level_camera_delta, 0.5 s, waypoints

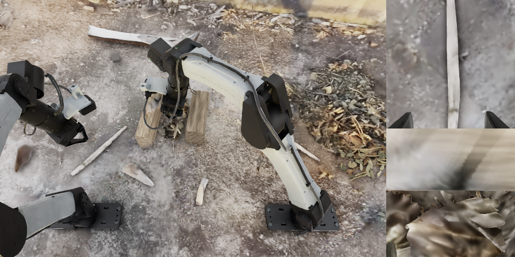R -73 641 420, -20 98 3, 14 -1 99, 81. L -328 576 287, 16 98 15, 76 -3 -65, 47. Camera 711, -1 89 46, 100 1 0

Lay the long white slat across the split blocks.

R580440470503513504495 L510600495504499501499
